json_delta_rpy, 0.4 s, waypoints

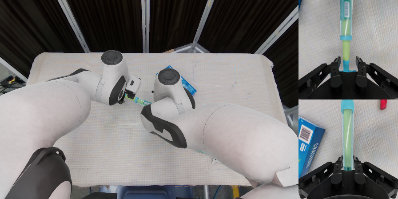R 500 -48 70, 0 0 -100, -95 32 0, 26. L 555 140 74, 0 0 -100, -95 30 0, 44. Camera 233 3 870, 37 1 -93, 6 -100 1

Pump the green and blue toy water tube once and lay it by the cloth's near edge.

{"right": {"position": {"x": 0.1, "y": -0.3, "z": 0.0}, "grip": 0.00}, "left": {"position": {"x": 1.4, "y": -1.7, "z": 71.1}, "rotation": {"roll": -0.1, "pitch": 0.1, "yaw": -0.4}}}
